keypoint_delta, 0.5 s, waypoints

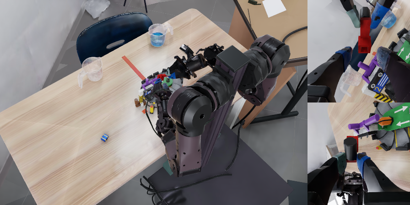R 57 915 708, -84 55 -3, 54 83 10, 14. L 30 934 686, -8 -6 100, 53 84 9, 37. Camera 1105, 0 85 53, 100 0 0

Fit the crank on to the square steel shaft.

R500500500507512501492489499 L498499518497497500502504501
